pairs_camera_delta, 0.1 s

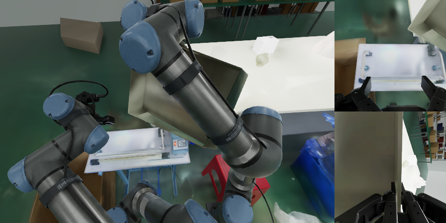R 67 -267 634, 48 -13 87, 36 -87 -33, 9. L -310 61 718, -2 25 97, 99 -10 5, 87. Camera 940, -2 -68 -74

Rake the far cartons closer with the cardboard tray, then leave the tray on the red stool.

R: position x=+13 y=-35 z=-2 rotation rx=+9.3 ry=+3.6 rz=-3.4 grip=-9
